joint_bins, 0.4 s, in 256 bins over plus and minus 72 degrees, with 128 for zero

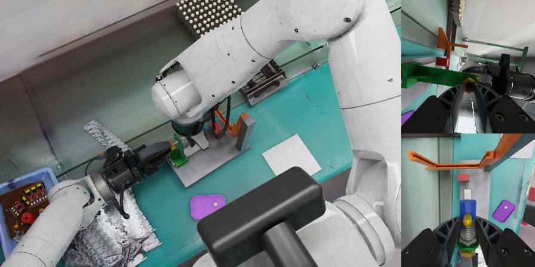R joints 24 -81 -55 -102 -99 -37 -20, 354 -51 154, 1 -3 -100, -100 -8 -1, 24. L joints 49 -46 0 -72 -125 40 -47, 349 4 156, 9 -100 0, 17 1 98, 25. Camera 37 84 1071, 31 -17 -93, -48 -88 0

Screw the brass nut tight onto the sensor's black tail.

128 128 128 128 128 128 128 50 128 127 128 127 127 127 130 55
